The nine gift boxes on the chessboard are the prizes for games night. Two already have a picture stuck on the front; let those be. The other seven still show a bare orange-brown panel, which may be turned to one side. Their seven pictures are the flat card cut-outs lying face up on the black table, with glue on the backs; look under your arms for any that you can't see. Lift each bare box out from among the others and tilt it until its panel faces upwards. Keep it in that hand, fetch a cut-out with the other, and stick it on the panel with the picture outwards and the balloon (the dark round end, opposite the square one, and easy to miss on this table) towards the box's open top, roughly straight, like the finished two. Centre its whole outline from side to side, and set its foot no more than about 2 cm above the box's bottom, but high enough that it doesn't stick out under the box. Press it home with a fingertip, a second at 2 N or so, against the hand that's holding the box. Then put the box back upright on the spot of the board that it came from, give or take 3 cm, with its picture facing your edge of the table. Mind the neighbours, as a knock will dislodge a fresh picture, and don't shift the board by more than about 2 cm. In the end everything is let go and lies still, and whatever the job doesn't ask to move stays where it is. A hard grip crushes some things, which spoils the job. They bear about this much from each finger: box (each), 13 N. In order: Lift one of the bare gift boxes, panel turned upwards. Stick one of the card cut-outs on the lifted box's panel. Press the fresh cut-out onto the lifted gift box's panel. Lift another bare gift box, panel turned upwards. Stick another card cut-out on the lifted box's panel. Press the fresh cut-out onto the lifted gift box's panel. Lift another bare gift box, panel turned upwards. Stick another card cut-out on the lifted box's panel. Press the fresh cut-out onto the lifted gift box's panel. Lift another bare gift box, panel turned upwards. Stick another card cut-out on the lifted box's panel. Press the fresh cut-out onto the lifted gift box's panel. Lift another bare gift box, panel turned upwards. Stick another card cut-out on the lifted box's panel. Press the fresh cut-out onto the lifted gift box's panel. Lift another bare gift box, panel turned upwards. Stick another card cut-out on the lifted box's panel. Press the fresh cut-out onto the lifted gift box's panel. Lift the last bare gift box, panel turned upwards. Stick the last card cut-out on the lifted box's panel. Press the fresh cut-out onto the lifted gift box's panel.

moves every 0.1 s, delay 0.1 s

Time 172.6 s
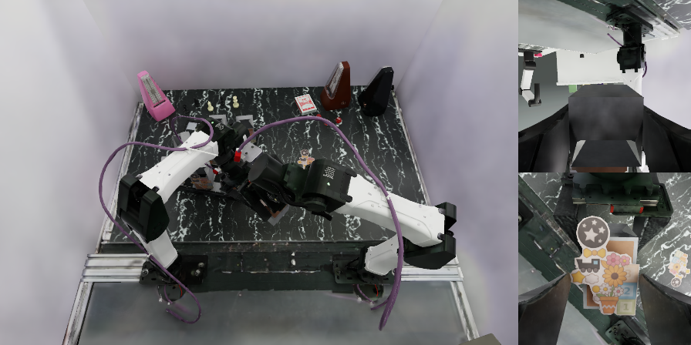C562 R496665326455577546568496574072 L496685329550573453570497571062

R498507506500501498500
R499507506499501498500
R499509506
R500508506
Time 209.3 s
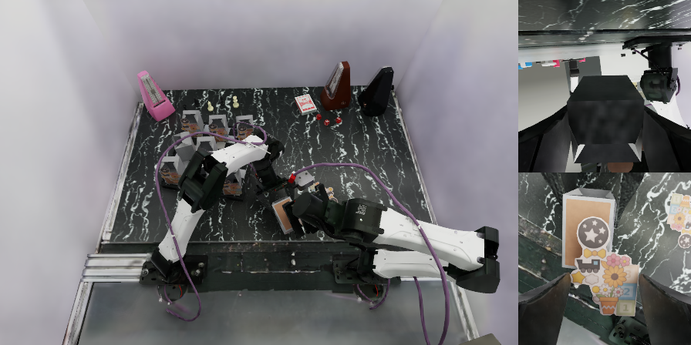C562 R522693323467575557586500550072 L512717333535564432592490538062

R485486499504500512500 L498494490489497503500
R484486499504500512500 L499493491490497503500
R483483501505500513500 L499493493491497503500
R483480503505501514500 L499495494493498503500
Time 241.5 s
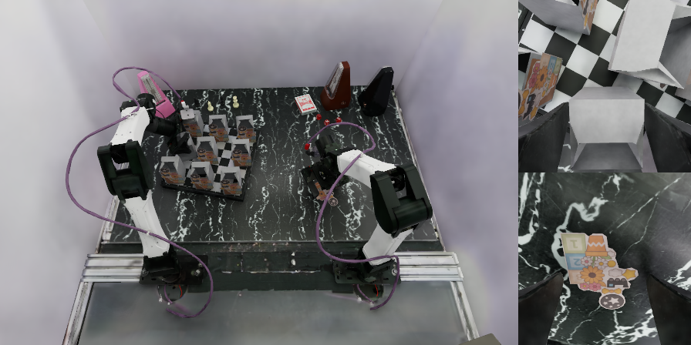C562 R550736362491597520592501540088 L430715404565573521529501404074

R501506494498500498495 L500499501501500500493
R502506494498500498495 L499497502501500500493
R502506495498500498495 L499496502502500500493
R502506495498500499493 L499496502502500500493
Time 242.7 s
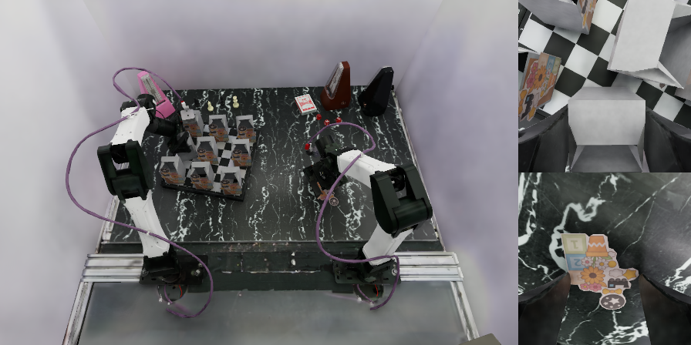C562 R550737362491597521592500539072 L430715404565573520529501404062

R501505495497500499495
R501506495497500499495
R500502498499500500507 L500494498
R499498500500500501500 L501488495498500499500
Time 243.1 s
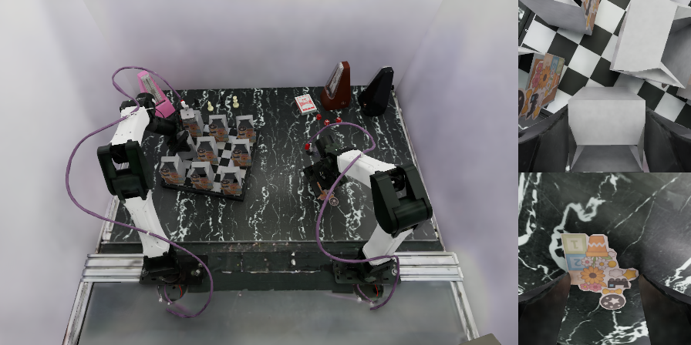C562 R550737362491597521592500539072 L430714404565573521529502404062

R499498500 L500474491497501502500
R499498500 L499463486496503504500
R499498500 L499465484496503505500
R499497500 L502464481497506507500
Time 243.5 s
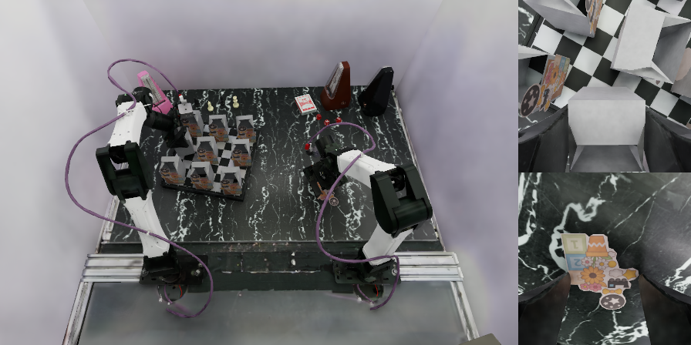C562 R550737362491597521592500539072 L429706404564574521529503404062

R499497500 L506465478498507509500
R499497500501500501500 L509458478500510511500
R499497500 L508468482500508509500
R499496500 L515466483503510510500
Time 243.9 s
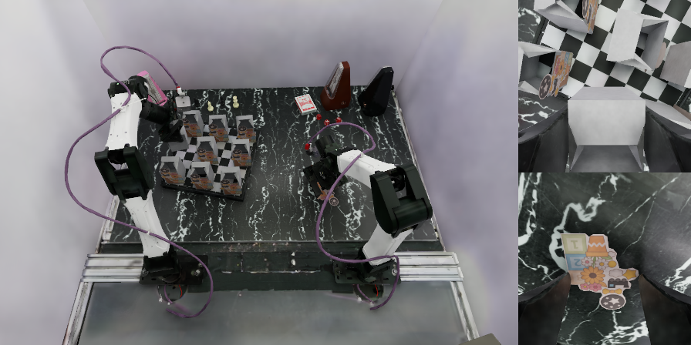C562 R550737362491597521592500539072 L429695402559578520524506403062

R499496500 L518468483505511512500
R499496501 L517469486507510512500
R499496501 L525466485509512513500
R499495501 L529466484510512514500
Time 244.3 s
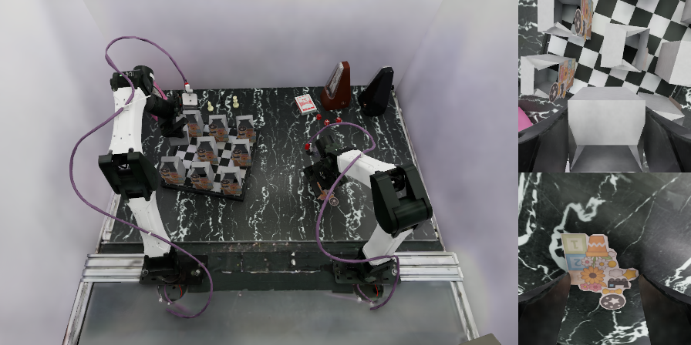C562 R550737362491597521592500539072 L434687400553583519514513402062

R499495501 L527472485509511513500
R500495501 L532478484508511514500
R500495501 L534483482507511515500
R499495501502500501500 L535485482506510516500
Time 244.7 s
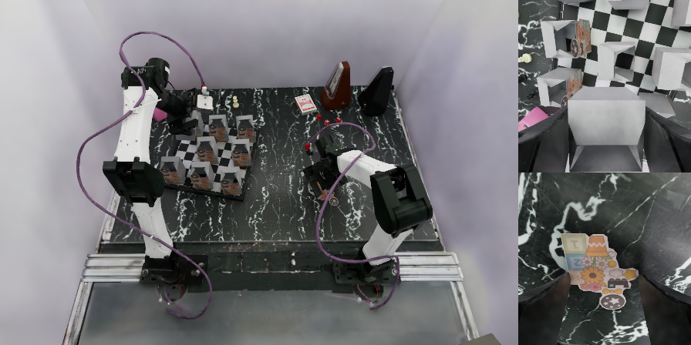C562 R550736362491597521592500539072 L444679395546586520500522403062

R499496501 L538489480505510516500
R499497501 L537493480504508517500
R500498502 L536495480504506517500
L523495485504503513500
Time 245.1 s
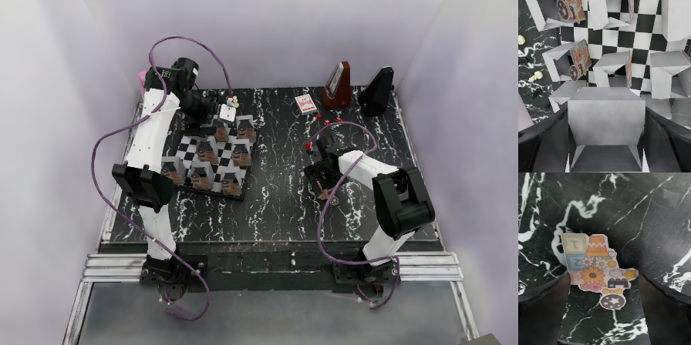C562 R550735362491597522592499539072 L457677390537591518483526405062

L522495484505502513500
R499499501 L523496483505502513500
R498499501 L529497480506503515500
R499499502 L526499483504503512500
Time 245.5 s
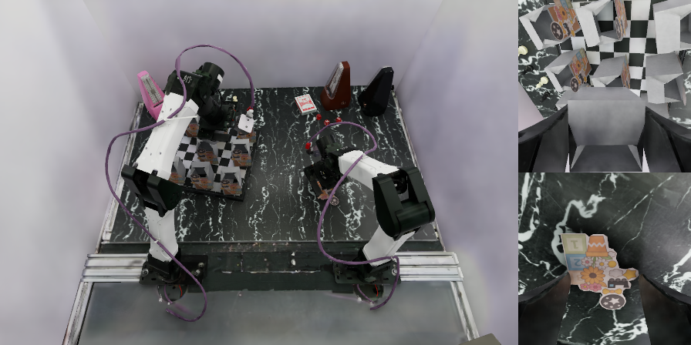C562 R550735362491597522592499539072 L465677386528594519475526407062

R499498502 L525502481504502513500
R499498502 L522505481505501514500
R498498502 L526507479506502516500
R498497502 L523508482505502513500
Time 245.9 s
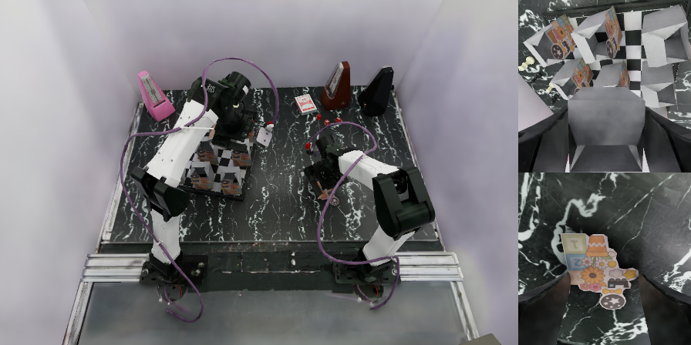C562 R550735362491597522592499539072 L477677378518596522464527411062

R499497503 L522512480505502514500
R499497503 L519517479505501516500
R499497504502500501500 L521520476506501518500
R498497504 L519516481506502514500
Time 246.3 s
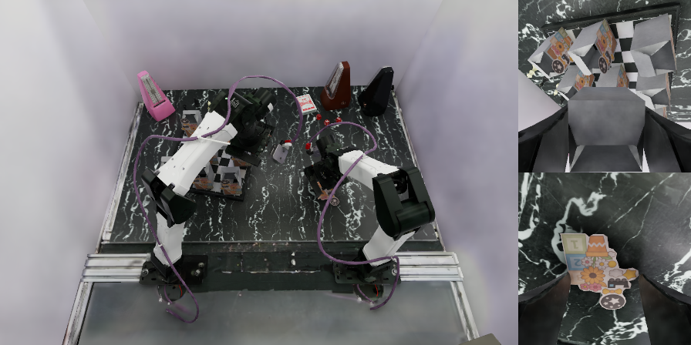C562 R550735361491597522592500539072 L485679370509597525454526415062

R498488502 L519518480506502514500
R498478501 L517522480507502516500
R498471500 L518525478508502518500
R491465496500501500500 L523529472509505519500
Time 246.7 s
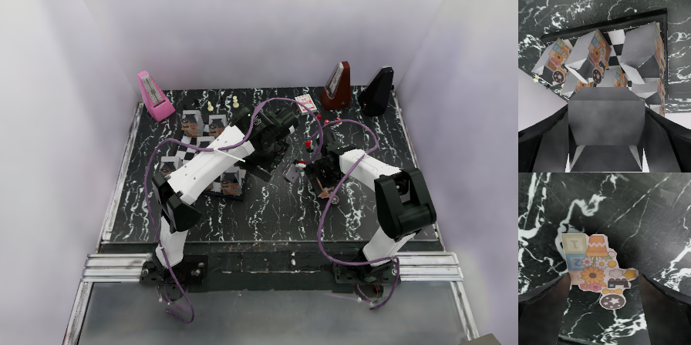C562 R550731363490597524592500539072 L492682362500596529446524419062

R484465490497501499500 L523533471509506519500
R479468486495502498500 L518533474510505519500
R476470482495502498500 L516532476511505518500
R476471481495503498500 L515532477513505517500
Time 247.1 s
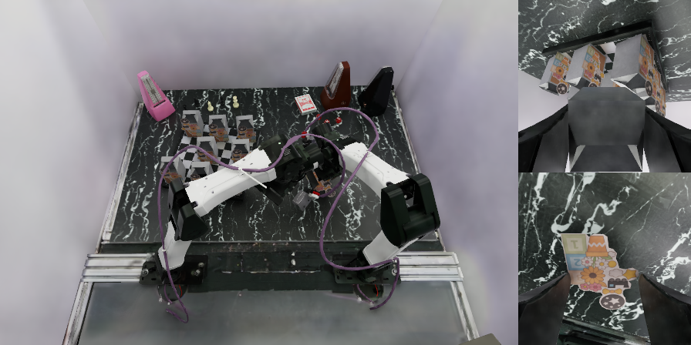C562 R543719363488596525591501541072 L500689350489593534435519427062

R477472481496503498500 L514533476513506517500
R476472482497504498500 L512534476514507516500
R475473482498504497500 L510535477514508516500
R476475482498505497500 L507535478514509515500
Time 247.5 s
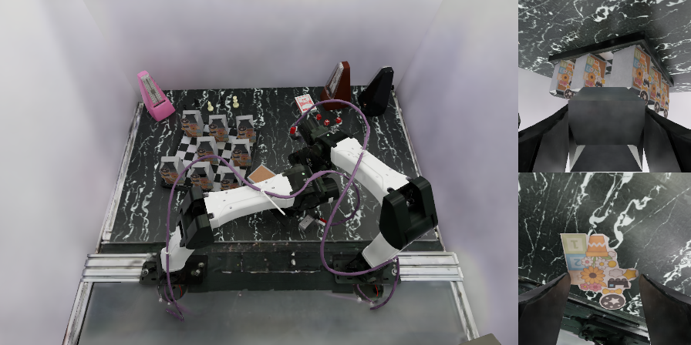C562 R533709359486596523591504541072 L505697341481588543426516435062

R475476482498505497500 L503535478514510515500
R475479483498505497500 L499536478514510515500
R475482483498505496500 L497535478513510515500
R472488484498505496500 L495532481512510514500
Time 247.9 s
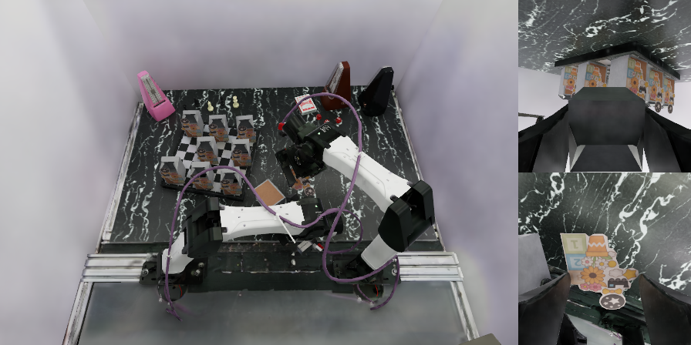C562 R522698355483595525591506541072 L506707332476582552418511444062

R470493485498505496500 L492529484511509513500
R469496487499505496500 L490526486510508512500
R466501489499505496500 L490521490510507511500
R464504490500505497500 L491517492509506510500
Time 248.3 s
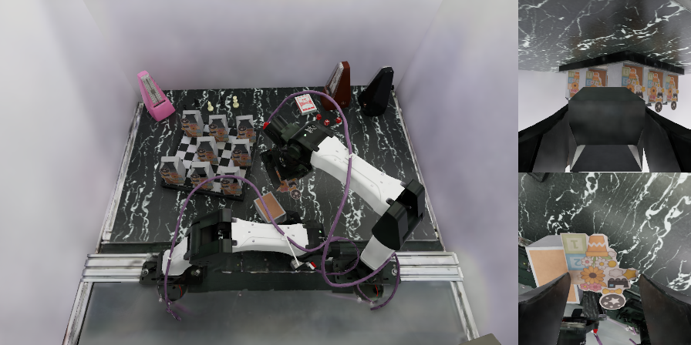C562 R510691350481595526591507541072 L504715325473577558412505452062

R464508491500505497500 L491515495509506509500
R476511495500505497500 L492510498508504508500
R481514496500505496500 L493507500507503506500
R485516498500504496500 L495505502507503505500
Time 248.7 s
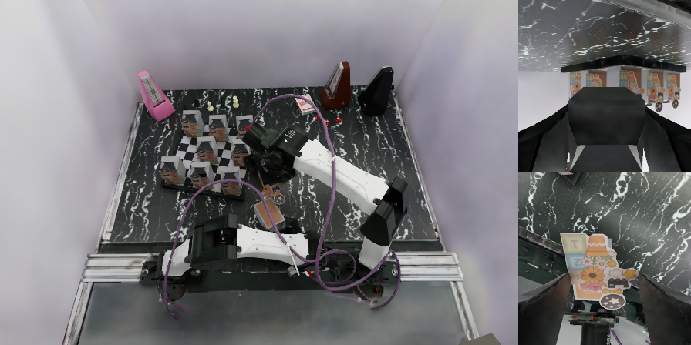C562 R499690346479595525591509540072 L503719323472574561410502455062

R483517498501504496500 L494504502507503505500
R483518497501502496500 L494504502507502506500
R486516499501503496500 L493503502506502506500
R488514502502503496500 L495502502505502505500
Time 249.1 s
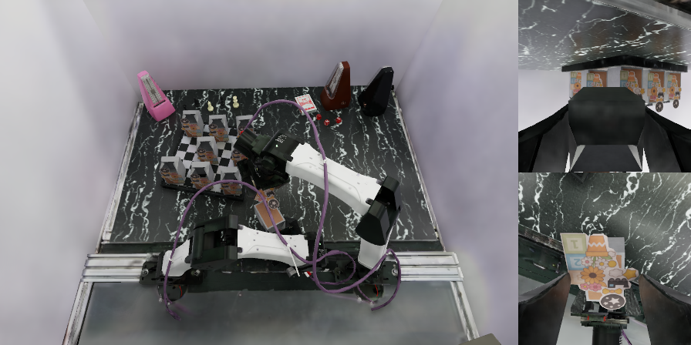C562 R495692343481595524592509539072 L503719323472573562410503456062

R489514504502503497500 L495501502504502504500
R491515503502502496500 L497499501502501503500
R491516503501502496500 L498499501
R490517503502502496500
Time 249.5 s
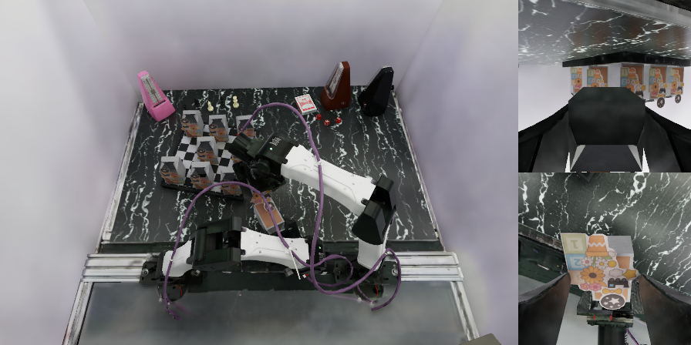C562 R492693342481595524592509538072 L502720324471570566409502458062

R492516505502502496500
R494514505502502497500
R496512507502502497500
R496511507503502497500
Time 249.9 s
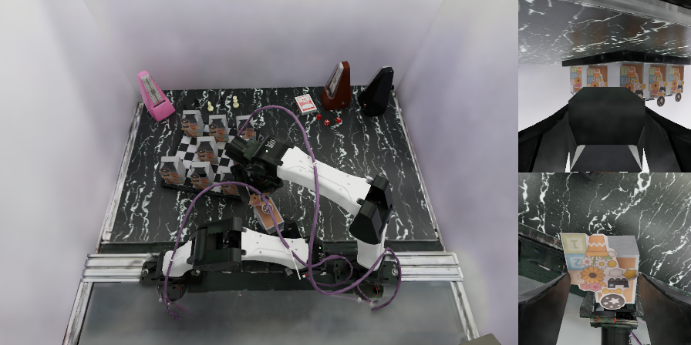C562 R491695341482596523592508538072 L502720324470569566409501458062

R496511507503501497500
R496511508503501497500
R496510507502501498500
R497506505
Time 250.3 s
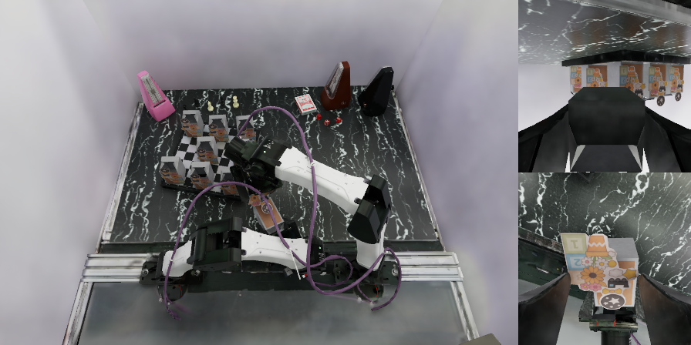C562 R491696341484596524593506537072 L502720324470569566409501458062

R498502503
hold
hold
hold
